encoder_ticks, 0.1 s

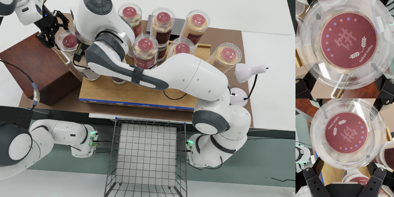R joints 38 27 33 -62 -12 117 -8, 366 302 388, 13 48 -86, 97 -26 0, 88. L joints -7 -24 5 -108 -10 81 108, 398 383 394, -7 -20 -98, -95 30 0, 88. Camera 2 -1 970, 27 -2 -96, 8 -100 4
2476,2360,2423,1338,1914,3380,1960,88,1972,1775,2101,817,1940,2968,3272,88

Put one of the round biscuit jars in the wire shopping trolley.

2497,2395,2415,1390,1899,3369,1974,88,1972,1758,2090,803,1934,2971,3244,88
